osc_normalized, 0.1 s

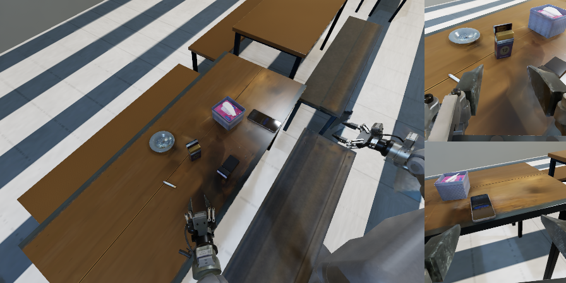R 415 -325 490, 92 26 -28, 27 -96 -1, 88. L 441 340 496, 89 -30 -35, -32 -95 0, 48. Camera 232 401 1225, 46 -26 -85, -49 -87 0

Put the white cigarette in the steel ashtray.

[0.000, 0.000, 0.000, 0.000, 0.000, 0.000, -1.00, 0.091, 0.054, -0.054, 0.012, 0.045, 0.109, 0.57]
